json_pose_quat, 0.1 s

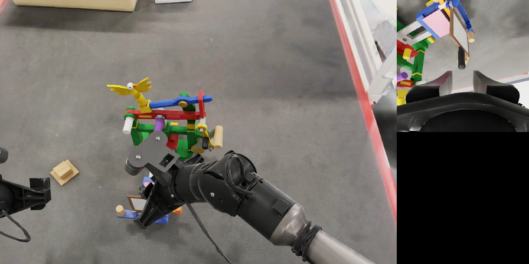R 274 65 234, 26 54 -80, -85 52 8, 29. L 278 311 234, 66 3 -75, -3 100 1, 86. Camera 22 -23 795, 56 0 -83, 1 -100 0
{"right": {"position": [0.274, 0.065, 0.234], "rotation": [0.255, -0.453, 0.834, 0.186], "gripper": 0.029}, "left": {"position": [0.278, 0.311, 0.234], "rotation": [0.354, -0.014, 0.935, 0.010], "gripper": 0.086}}

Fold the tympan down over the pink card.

{"right": {"position": [0.276, 0.071, 0.225], "rotation": [0.254, -0.465, 0.832, 0.162]}, "left": {"rotation": [0.354, -0.013, 0.935, 0.010]}}
